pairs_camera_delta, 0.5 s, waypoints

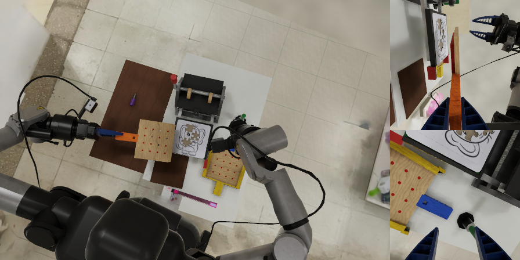R 135 20 1096, -16 -5 99, -24 -97 -9, 40. L -269 18 1106, 98 14 13, 15 -15 -98, 12. Camera 1245, 0 -18 -98

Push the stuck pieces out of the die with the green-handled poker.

R: position x=+0 y=+0 z=+0 rotation rx=+8.8 ry=+3.4 rz=-56.5 grip=+1 | L: position x=-36 y=+54 z=+21 rotation rx=+0.3 ry=+1.2 rz=-19.9 grip=-12
